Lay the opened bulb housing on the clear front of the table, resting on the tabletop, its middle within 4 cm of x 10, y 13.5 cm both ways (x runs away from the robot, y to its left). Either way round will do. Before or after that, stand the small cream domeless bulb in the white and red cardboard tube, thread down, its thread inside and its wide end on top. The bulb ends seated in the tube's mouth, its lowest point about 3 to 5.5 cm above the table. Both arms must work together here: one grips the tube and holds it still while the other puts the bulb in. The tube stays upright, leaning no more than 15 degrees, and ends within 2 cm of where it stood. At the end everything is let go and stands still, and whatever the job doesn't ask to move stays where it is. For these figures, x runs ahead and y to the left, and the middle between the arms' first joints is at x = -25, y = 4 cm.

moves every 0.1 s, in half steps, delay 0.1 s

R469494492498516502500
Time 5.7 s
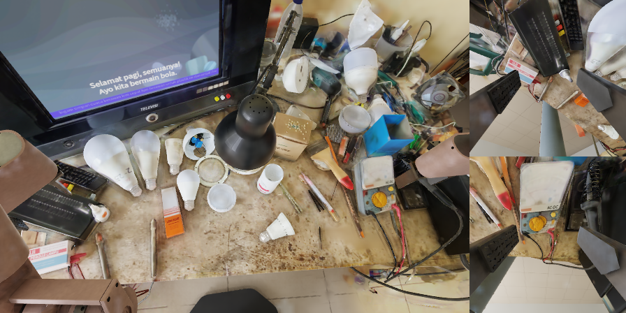C564 R627638305501600501599499512082e650603262 L423634283499600505566497575082e450603240

R438490482494532503500
R400502474491544507500
R375514468489556511500e408516495
R366526463484558512500e407518484
R369532464485556510500
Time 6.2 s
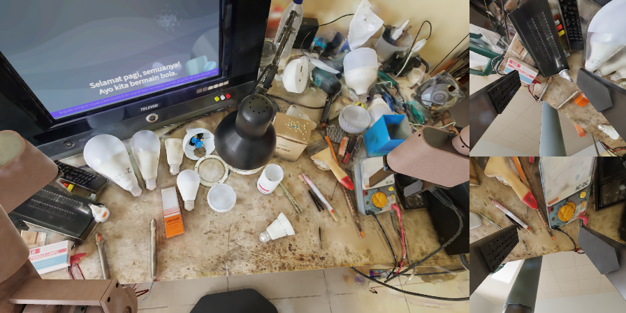C564 R605638299494600495595505470082e633606261 L423635283499600505566497575082e450603240

R367534463485558510500
R364534461482558512500
R368534461482556512500
R374532462483554510500e420512448
R399526469485542508500e448508461
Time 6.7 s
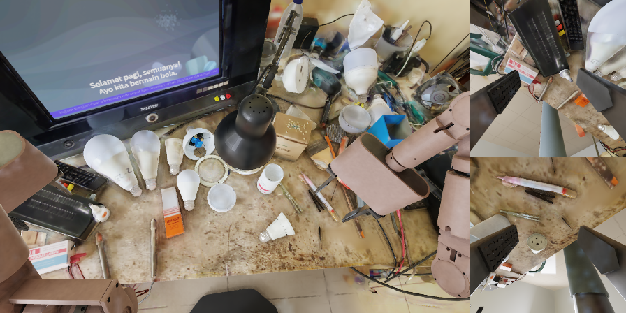C564 R571647291478597487563504422082e608611251 L423635283499600505566497575082e450603240

R426520477489528505500
R463510487496514501500
R489502495
R500502498
hold
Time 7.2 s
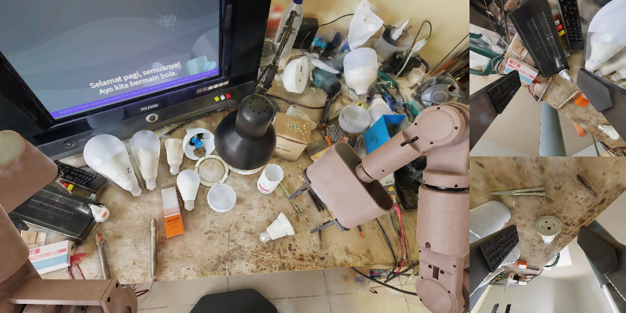C564 R558650287472595486548501412082e600612245 L423635283499600505566497575082e450603240

hold
R489518493
R476534485
R478544483
R482548486498498500500e522516489
R485550488e527516493
R491548493
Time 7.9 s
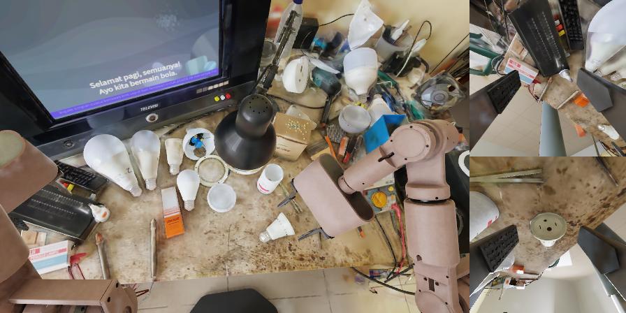C564 R553660284472595485548501412082e600615241 L423635283499600505566497575082e450603240

R491540493
R491536491
R497520496e514506500
R500506498e513502506
hold
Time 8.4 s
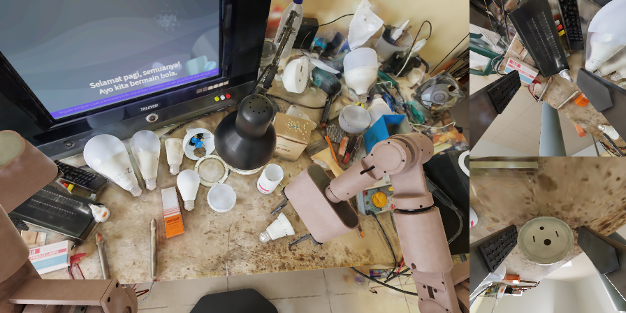C564 R551668282472595485548500412082e603617238 L423635283499600505566497575082e450603240

hold
hold
R500500500500502500484
R498500502500502500484
R498500502500500500486 L521506507502510500500
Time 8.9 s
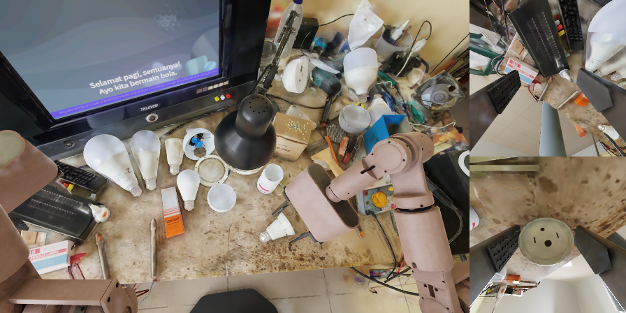C564 R551668283472595485548500412072e603617239 L423635283499600505566497575082e450603240

R498500500500500500490 L544510516504518500500
R498502500500500500486e519502508 L572516523506528501500
R500502500500502500488e523502511 L589518529508536501500
R504488502508480503490 L599518534512538501500e528524471
R500474500511460505490 L602520535514540502500e516530470
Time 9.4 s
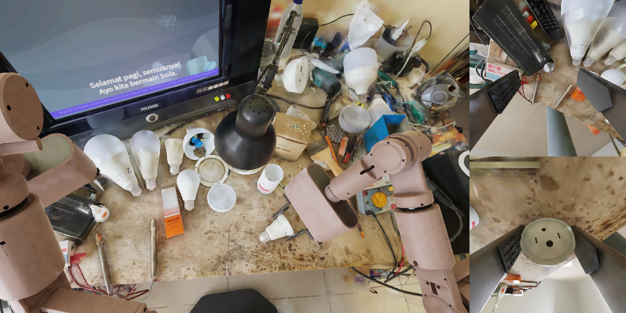C564 R551668283472595485551501414058e606617241 L438637289500599511582494558082e458606237

R495460507519442506490 L603522533516542504500
R492452513527430507490 L601524531518540504500
R489448523533428508490 L603526529520540502495e501534462
R486446531537426507490 L603530527520540500495e488536464
R483444538541428507490 L602532525522542501500
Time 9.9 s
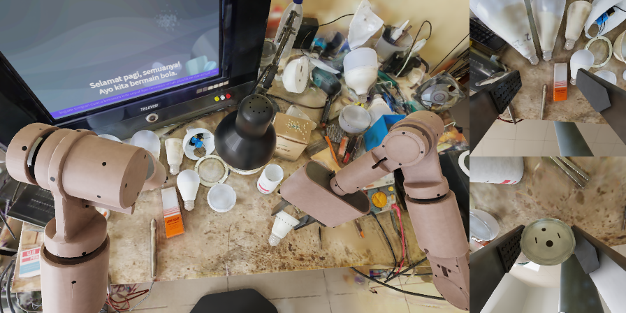C564 R548656286473596492590522462058e611613249 L466643298505596527597489522079e461613228

R480442544541432509490 L602532523524540501500
R482440546543436511490 L605530517526542499500e463536459
R482440548543438513490 L605530515529544497500e440536462
R486446547542440517490 L599528510533546496500
R489448543542442521490 L598522504535546494500
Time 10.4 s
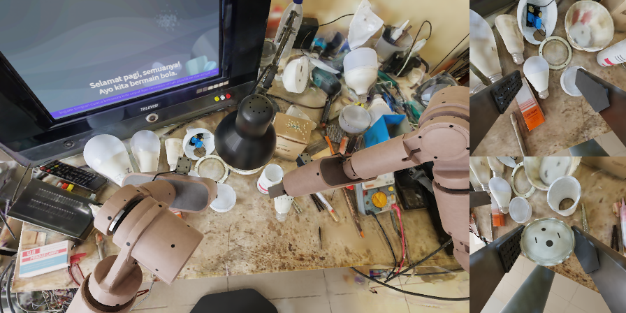C564 R543641298463593510590533528058e619607258 L492649304519588544598487485078e455621219

R491454537539444525490 L593512497533546490495e426526461
R494462532537448527490 L586506492534546488495e415518469
R499472524537450529490 L572504491536544488500
R502482518537452529490e589510479 L568504488534540484500
R501492512535456528490e576512473 L564510490530536484500
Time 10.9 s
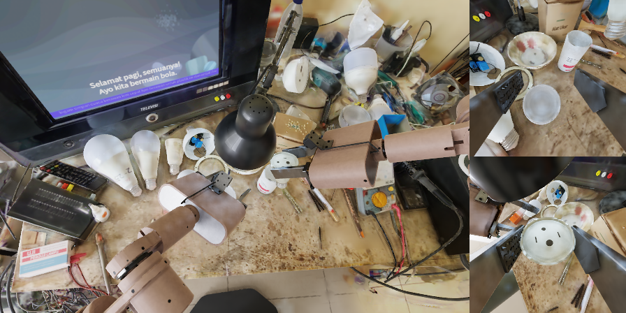C564 R539627310432571519546521586058e639608258 L518649304552564557578493438074e437628208

R499498508535458527490 L559516493528532483500
R500502504526468519490 L547522496520524486500
R500506500516478514490 L534522498513518490500
R499504496505490509490 L516516498507510495500
R501504494 Le503502494
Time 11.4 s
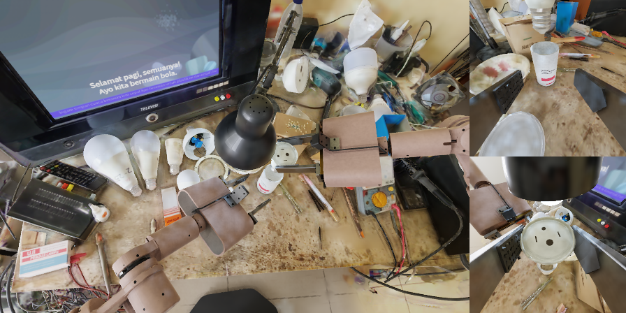C564 R539626313416553513514498599058e649611253 L531654302572545553560499420074e426628205

R501500494 Le509504493
R501500494
R501500494
R501502494
R500502496
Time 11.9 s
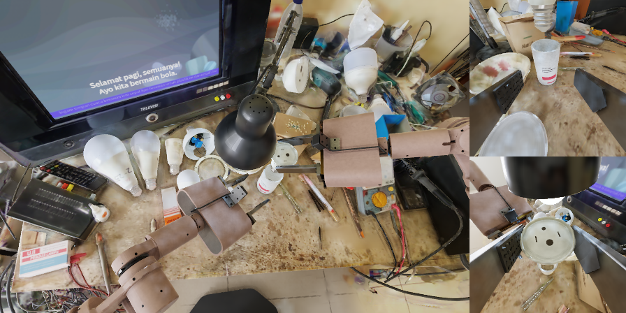C564 R539626313416552513514499599058e649612253 L531654302572545553560499420074e426628205

hold
hold
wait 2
L516508516
L532516534
R502502500502500498490 L545526542500498502500
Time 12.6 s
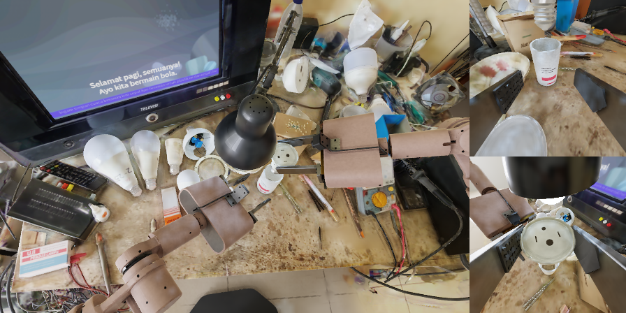C564 R539626312416552512514500599058e649612253 L533656304572545553560499420074e429628206

R502504500 L553530543e565494530
R502504502 L546522534
R502504502 L533514524
L516506514502500500484
R500502500502500498490 L505502505500500500484
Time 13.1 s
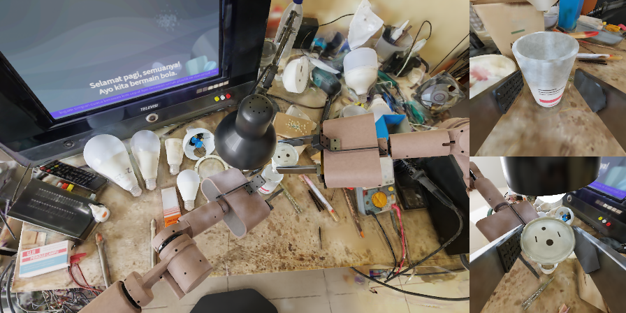C564 R539627313416553513514500599058e650611253 L543662312571545554560499420069e440626213

R500502500 L502500502500500500481
R502502502 L500500502500500500486
R500502500 L500500502500500500494
L500500500500500500495
L500500500500500500495
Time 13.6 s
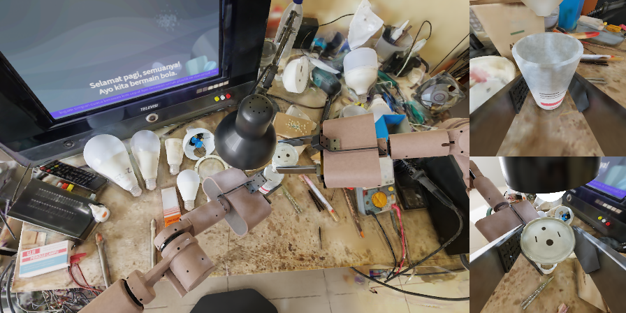C564 R539627313416553513515499599058e650612252 L544662313571545554560499420050e441626213

L500500500500500500506
R500520500
R500540502
R500554500
R500558500
R500546498
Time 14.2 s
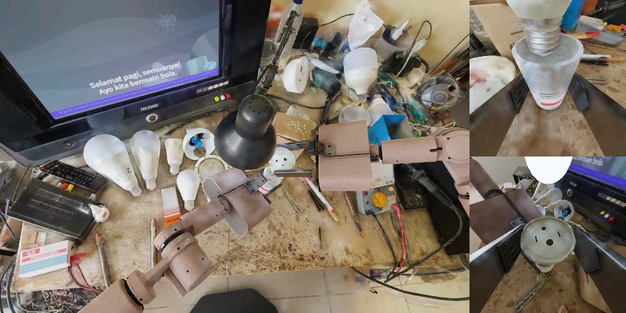C564 R540636314416553514515498599058e649614250 L544662313571545554560499420050e441626213

R500532498
R500524500
R500520500
R500512500
R500504500
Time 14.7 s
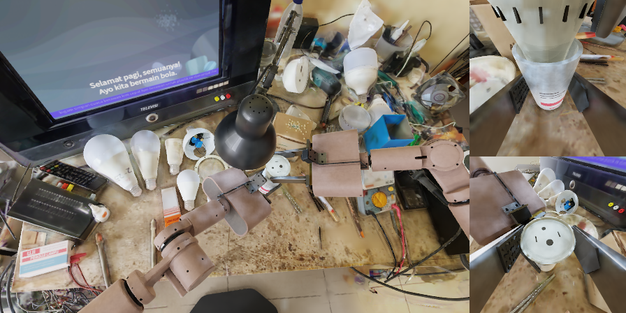C564 R540643313416553513514498599058e648616247 L544662313571545554561499420050e440626213

hold
hold
R500500500500500498514
R500500500502500498508
R502500500502498500512
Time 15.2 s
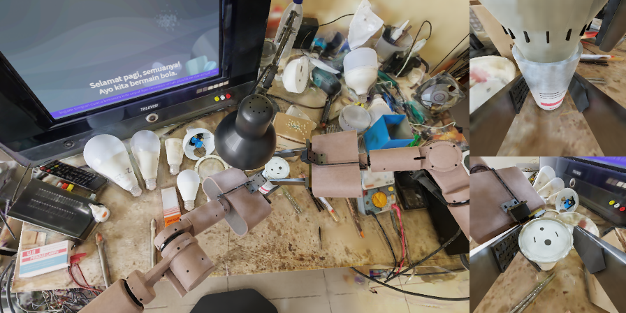C564 R540644313417554513515499599065e648616247 L544662313571545554561499420050e440626213

R502498498500500500510
R523484497 L500500500500500500514
R543474493 L500500500500500500510
R562464492 L498498500500500500513
R572458491 L498498498500500500510
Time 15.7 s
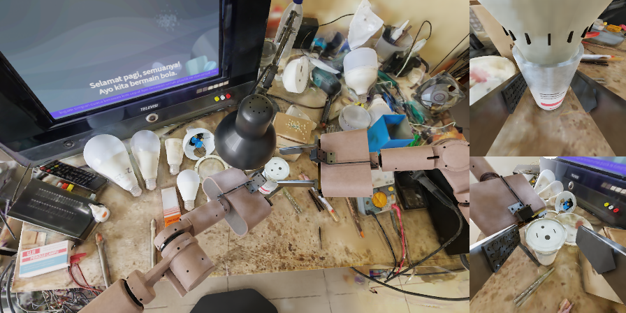C564 R545639312416553513515498599077e653615246 L544662313571545554560499420064e440626213

R561462493 L483492488
R549472494 L470482478
R527486497 L458476469
R510498501 L448470461
L456478466
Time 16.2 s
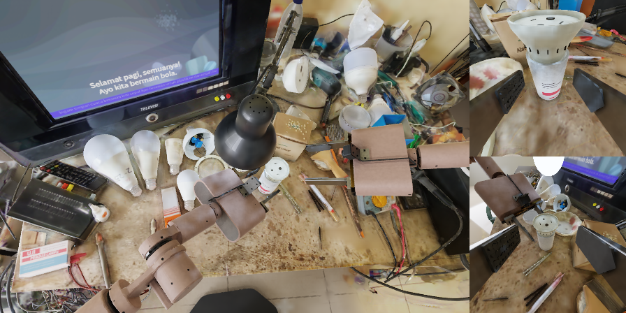C564 R557632311417553514515498599077e664612246 L538656308572544554560499420071e435627209

L465484473
L481492488
L494500497
hold
hold
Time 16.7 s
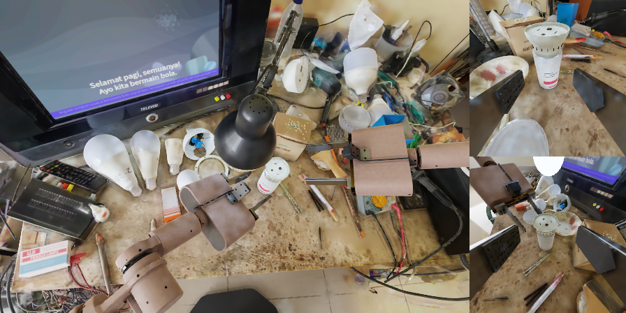C564 R557632311417553514515498599077e664612246 L532653304572544554560500420071e429628205

hold
L473484509492492497500
L447470518485484494500
L415474534475470493500
L393482547465460492500
L384492558459454493500
L387494565455450492500
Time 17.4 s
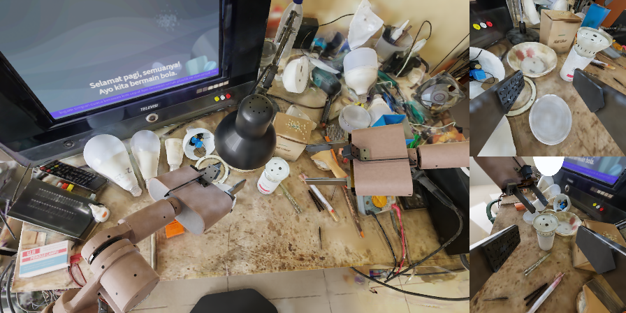C564 R557632311417553514515498599077e664612246 L512650312560555558578478441071e429627207

L399490570451444492506
L408484575451442492506
L434478576452442494500
L452476579454442496500
L468474579458442499500e542396620
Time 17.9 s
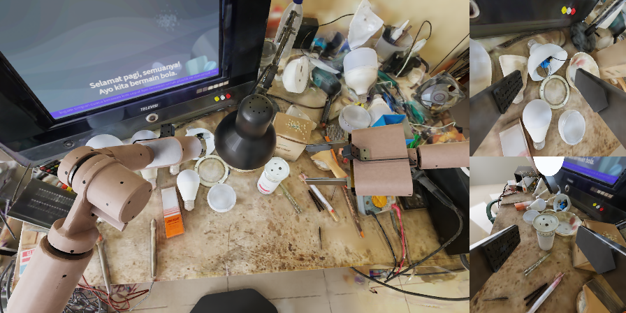C564 R557632311417553514515498599077e664612246 L487649330533579552591458505076e440616227

L481474574462442499500e532378615
L483476558473456503500
L489482541481468504500
L497486524490484503500
L503490508e494478513
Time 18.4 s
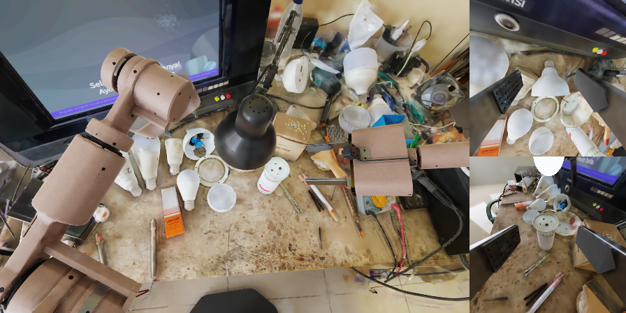C564 R557632311417553514515498599077e664612246 L482646344514592537578467553076e449592250

L502496502e487496504
hold
hold
hold
hold
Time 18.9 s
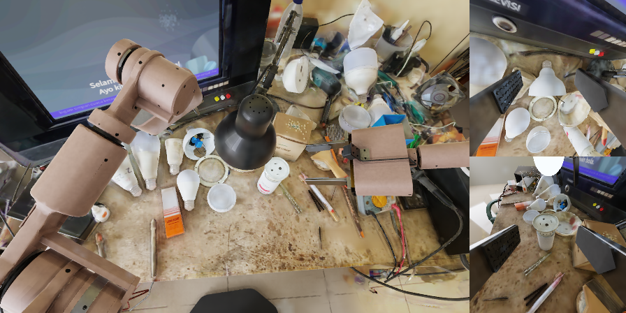C564 R557632311417553514515498599077e664612246 L483645345513592536578468553076e449589251

hold
L501518510502500500488
L500538520504498500488
L501550522502496502486
L505552523502496502490e493484511
L506550519500498500494e490482513
